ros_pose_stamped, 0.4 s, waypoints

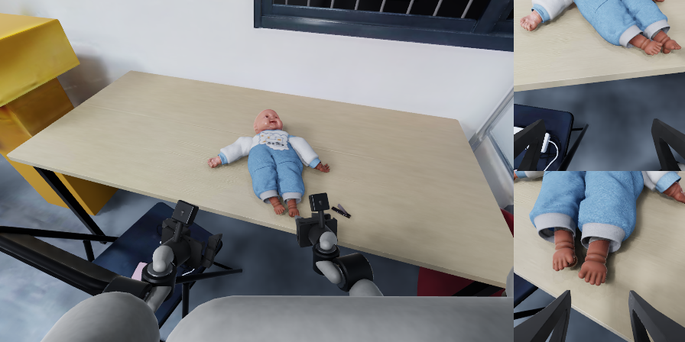R 479 -80 74, 85 21 -48, 21 -98 -4, 48. L 397 192 137, 78 -36 -51, -42 -91 0, 89. Base. Camera 64 60 691, 70 0 -71, 0 -100 0
right_pose: {position: {x: 0.4794, y: -0.0803, z: 0.0740}, orientation: {x: -0.856, y: -0.081, z: -0.505, w: 0.072}}
right_gripper: {position: 0.0482}
left_pose: {position: {x: 0.3970, y: 0.1922, z: 0.1373}, orientation: {x: 0.848, y: -0.183, z: 0.485, w: 0.108}}
left_gripper: {position: 0.0892}
base: {forward: 0.0000, left: 0.0000, turn_left: 0.000}

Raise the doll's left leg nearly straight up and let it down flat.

right_pose: {position: {x: 0.4908, y: -0.0666, z: 0.0600}, orientation: {x: -0.846, y: -0.050, z: -0.529, w: 0.047}}
right_gripper: {position: 0.0451}
left_pose: {position: {x: 0.3969, y: 0.1919, z: 0.1371}, orientation: {x: 0.848, y: -0.182, z: 0.485, w: 0.108}}
